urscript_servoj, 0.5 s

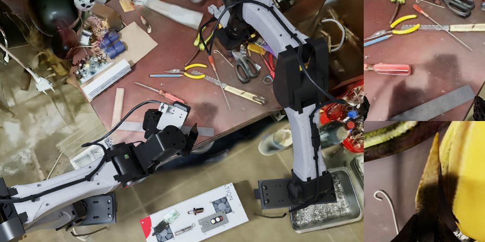R joints 16 140 120 -68 0 -13, 462 -175 25, 3 1 -100, 48 -88 0, 16. L joints -65 79 39 -3 -24 -24, 212 9 114, 64 -43 -63, -53 -85 3, 93. Camera 8 17 898, 25 -2 -97, -9 -100 0
servoj([0.2772, 2.4457, 2.0878, -1.1794, -0.0012, -0.2299]) # right
rq_move(211) # right
servoj([-1.1412, 1.3840, 0.6785, -0.0585, -0.4260, -0.4220]) # left
rq_move(3) # left

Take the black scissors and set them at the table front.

servoj([0.2772, 2.4477, 2.0923, -1.1796, -0.0012, -0.2299]) # right
rq_move(255) # right
servoj([-1.1275, 1.3776, 0.6834, -0.0210, -0.4469, -0.4466]) # left
rq_move(0) # left
